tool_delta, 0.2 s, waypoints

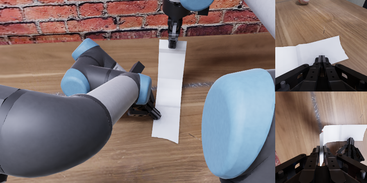R 102 601 688, 0 100 0, -13 0 -99, 8. L 52 777 555, 71 61 -34, -44 1 -90, 1. Camera 799, 0 77 64, 100 0 0

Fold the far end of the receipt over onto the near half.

R502487512498501500492 L500500500500500500499
